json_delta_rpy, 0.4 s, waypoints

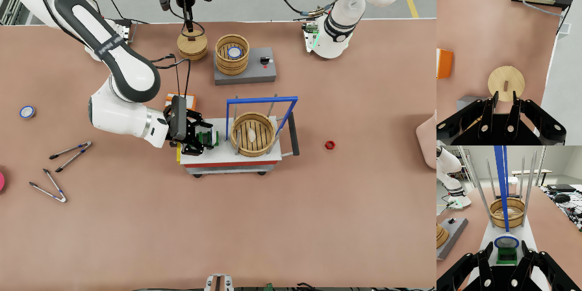R 530 -12 212, -4 81 -59, 100 4 0, 74. L -16 -111 146, 0 0 -100, -99 -14 0, 40. Camera 829 27 933, -35 -2 -94, 0 100 -2

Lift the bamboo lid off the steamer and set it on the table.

{"right": {"position": {"x": 0.3, "y": -1.8, "z": 0.8}, "rotation": {"roll": 0.1, "pitch": 0.1, "yaw": -0.1}, "grip": 0.83}, "left": {"position": {"x": 4.6, "y": -2.4, "z": -25.5}, "rotation": {"roll": -0.3, "pitch": -0.1, "yaw": -6.4}}}
